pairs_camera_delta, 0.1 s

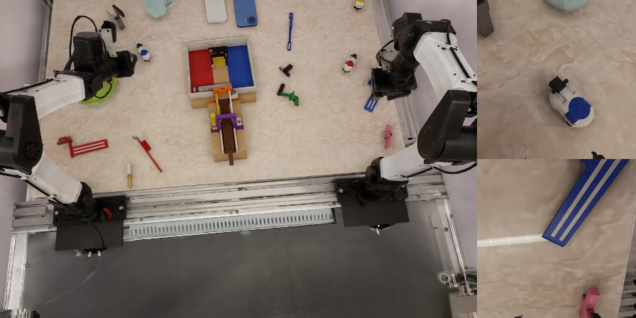R 400 -175 892, 5 34 94, 100 -3 -4, 42. L -335 -303 963, 20 -51 84, 98 4 -21, 44. Camera 912, 0 -28 -96

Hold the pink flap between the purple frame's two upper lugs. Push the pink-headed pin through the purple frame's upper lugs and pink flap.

R: position x=+25 y=+32 z=-17 rotation rx=-9.2 ry=-0.1 rz=+6.7 grip=+1 | L: position x=-40 y=-13 z=+6 rotation rx=-3.6 ry=-6.6 rz=-7.9 grip=+1
